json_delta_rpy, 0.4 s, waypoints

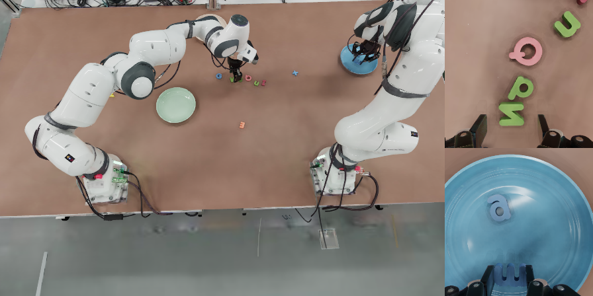R 537 -750 45, -1 0 -100, -58 -81 0, 35. L 468 -87 37, -1 0 -100, -95 -30 1, 55. Camera -279 -1 1122, 31 -1 -95, -3 -100 0

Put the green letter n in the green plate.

{"right": {"position": {"x": 3.9, "y": -3.0, "z": -13.4}, "rotation": {"roll": -0.2, "pitch": -0.4, "yaw": 0.0}, "grip": 0.00}, "left": {"position": {"x": 3.0, "y": -0.5, "z": -13.7}, "rotation": {"roll": 0.2, "pitch": -0.5, "yaw": -0.1}}}
